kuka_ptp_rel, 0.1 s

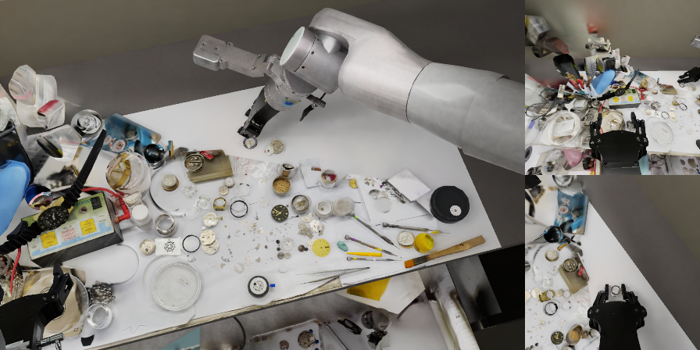R joints 75 9 -105 -33 76 40 22, 624 -82 17, 31 28 -91, 68 -73 0, 31. L joints 10 39 -10 -124 -50 58 12, 460 311 159, 81 -10 -58, -14 -99 -2, 70. Camera 194 105 847, 36 -18 -92, -45 -90 0

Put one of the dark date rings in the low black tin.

R: PTP_REL {A1 -0.12, A2 0.17, A3 0.00, A4 -0.27, A5 0.04, A6 -0.12, A7 -0.22}
R: GRIP(31.1)
